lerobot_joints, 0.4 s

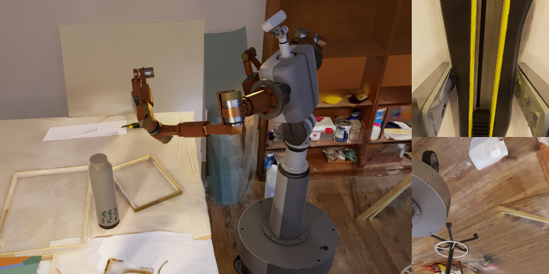R joints 127 -78 -67 -104 11 145 -4, 436 -456 -97, -31 -1 -95, 1 -100 1, 84. L joints 3 78 -46 -60 -56 105 83, 766 244 14, -1 0 -100, -74 67 0, 33. Base. Camera -492 1732 1246, 42 -71 -56, -86 -51 0
{"right_j1.pos": 126.9, "right_j2.pos": -78.4, "right_j3.pos": -66.6, "right_j4.pos": -103.7, "right_j5.pos": 10.9, "right_j6.pos": 144.8, "right_j7.pos": -4.2, "right_grip.pos": 100, "left_j1.pos": 3.1, "left_j2.pos": 77.8, "left_j3.pos": -45.7, "left_j4.pos": -59.6, "left_j5.pos": -55.6, "left_j6.pos": 105.0, "left_j7.pos": 83.3, "left_grip.pos": 39, "forward.pos": 0.0, "left.pos": 0.0, "turn_left.pos": 0.0}

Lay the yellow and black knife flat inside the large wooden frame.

{"right_j1.pos": 126.9, "right_j2.pos": -78.4, "right_j3.pos": -66.6, "right_j4.pos": -103.7, "right_j5.pos": 10.9, "right_j6.pos": 144.8, "right_j7.pos": -4.2, "right_grip.pos": 100, "left_j1.pos": 2.1, "left_j2.pos": 77.8, "left_j3.pos": -45.7, "left_j4.pos": -59.9, "left_j5.pos": -56.1, "left_j6.pos": 106.4, "left_j7.pos": 83.0, "left_grip.pos": 29, "forward.pos": -0.1, "left.pos": 0.0, "turn_left.pos": 0.0}
